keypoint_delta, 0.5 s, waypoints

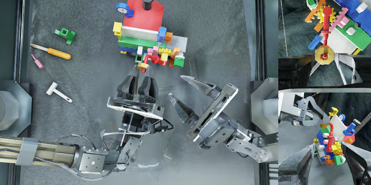R 89 484 49, -76 20 62, 48 -47 74, 48. L 4 491 93, 27 14 95, -75 65 12, 34. Camera 719, -1 100 8, 100 1 0

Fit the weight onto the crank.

R500500500498502497502497503 L496500511530484493480528501
